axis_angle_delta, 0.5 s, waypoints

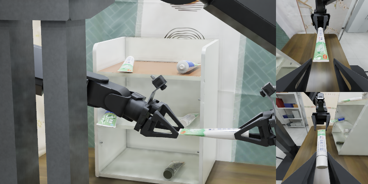R 347 -273 210, -2 96 -28, 100 2 1, 27. L 336 -119 208, 0 -91 -41, -100 0 0, 58. Camera -768 -379 532, 93 30 -20, 31 -95 0

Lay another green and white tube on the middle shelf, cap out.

right position: 1.4 3.9 1.9; rotation: 0.02 0.00 -1.00 16.9; gripper: 0.0
left position: 2.1 2.2 -3.1; rotation: 0.09 0.01 1.00 28.9; gripper: 7.5
